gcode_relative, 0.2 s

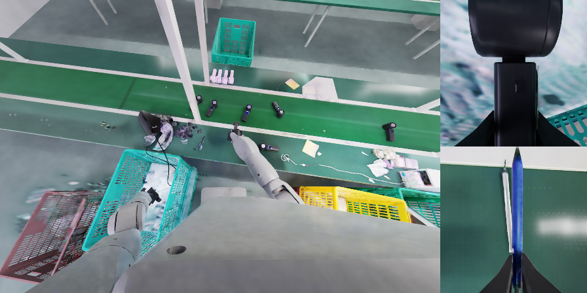R 546 -60 92, 37 -4 -93, -10 -100 0, 8. L 104 591 -179, 1 2 -100, 82 -57 0, 31. Base. Camera 162 58 963, 33 -1 -94, 0 -100 1

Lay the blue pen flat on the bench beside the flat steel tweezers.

T1 G91 G1 X1.7 Y11.0 Z-1.0 A-0.1 B0.1 C0.8 S0.0
T2 G91 G1 X-0.6 Y0.2 Z-11.9 A-0.2 B0.2 C0.0 S0.0
